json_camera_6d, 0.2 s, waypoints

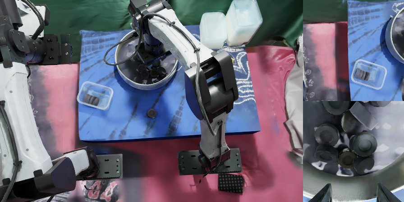R 11 -135 835, 3 32 95, 87 -47 13, 46. L -259 -128 633, 0 -18 98, 100 -4 -1, 98. Camera 869, -1 -30 -95
{"right": {"position": [0.011, -0.135, 0.835], "rotation": [-0.486, -0.821, 0.299, 0.873, -0.470, 0.131], "gripper": 0.046}, "left": {"position": [-0.259, -0.128, 0.633], "rotation": [-0.037, -0.984, -0.175, 0.999, -0.036, -0.008], "gripper": 0.098}}

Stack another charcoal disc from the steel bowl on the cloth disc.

{"right": {"position": [0.015, -0.153, 0.840], "rotation": [-0.456, -0.843, 0.285, 0.890, -0.439, 0.125], "gripper": 0.046}, "left": {"position": [-0.259, -0.128, 0.633], "rotation": [-0.037, -0.984, -0.176, 0.999, -0.036, -0.008], "gripper": 0.098}}
